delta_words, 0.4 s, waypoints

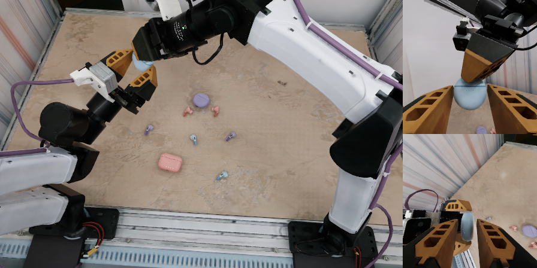R -103 409 412, -77 62 16, 55 50 67, 29. L -114 430 401, 63 -38 68, 75 8 -66, 49. Camera 716, 2 87 48, 100 -2 0

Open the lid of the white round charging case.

R right 2 up 2 near 2 tipaway 1 cw 1 tipleft 1 open 1 L left 1 down 1 away 1 ccw 1 close 4
